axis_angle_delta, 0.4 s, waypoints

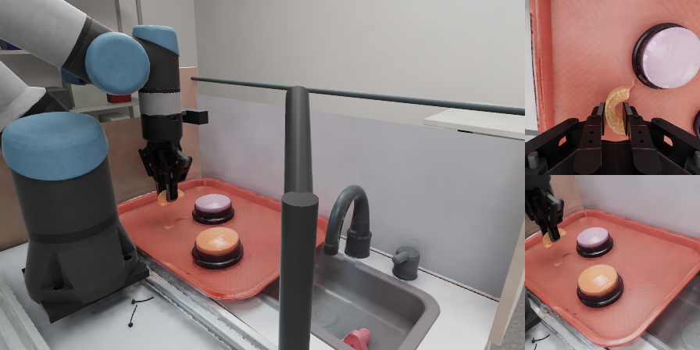R 196 87 125, -5 -2 -100, 17 -99 1, 20. Camera -123 -502 404, 66 66 -36, 71 -71 0

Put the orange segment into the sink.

position: 0.6 -16.1 2.2; rotation: 0.43 -0.90 0.07 8.3; gripper: 0.0
